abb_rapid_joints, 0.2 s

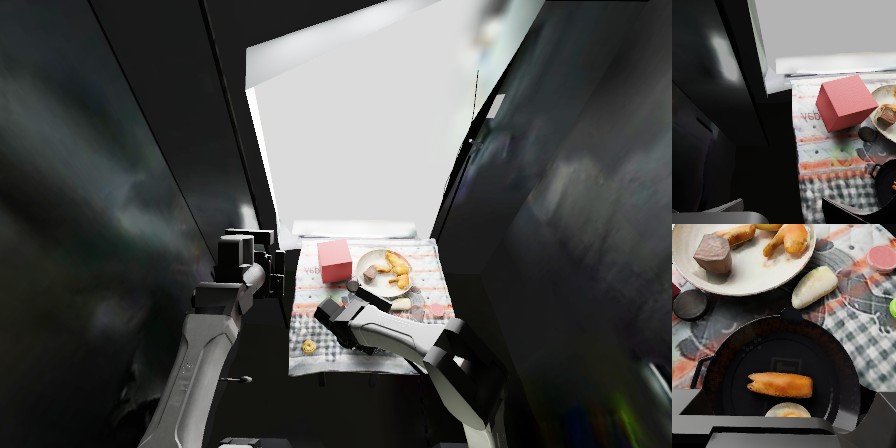R joints 49 116 80 -50 38 81, 301 -10 32, 50 -37 -78, -55 -83 3, 47. L joints -1 72 72 -41 1 1, 336 244 247, 75 -2 -66, -3 -100 -1, 74. Camera -47 64 853, 70 1 -72, 2 -100 0
T_ROB_R: MoveAbsJ [49.1,116.2,79.6,-49.5,38.5,81.0], vmax, fine, tool0;
T_ROB_R: g_MoveTo 47.0;
T_ROB_L: MoveAbsJ [-1.0,71.7,71.9,-41.4,0.8,1.1], vmax, fine, tool0;
T_ROB_L: g_MoveTo 74.0;

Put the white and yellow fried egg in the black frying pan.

T_ROB_R: MoveAbsJ [49.4,116.3,80.4,-49.6,38.0,81.3], vmax, fine, tool0;
T_ROB_R: g_MoveTo 44.4;
